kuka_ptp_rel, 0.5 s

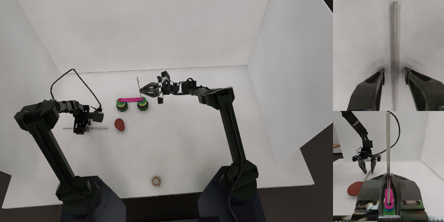R joints 16 52 -8 102 76 -135, 471 66 144, 2 100 -1, 100 -2 -2, 4. L joints 11 27 27 -2 36 107, 360 362 12, 0 0 -100, -100 8 0, 32. Camera -146 -17 960, 51 -3 -86, -8 -100 -1

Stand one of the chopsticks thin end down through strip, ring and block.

R: PTP_REL {A1 0.02, A2 0.94, A3 -0.35, A4 0.15, A5 0.08, A6 -0.58}
R: GRIP(0.0)
L: GRIP(31.9)
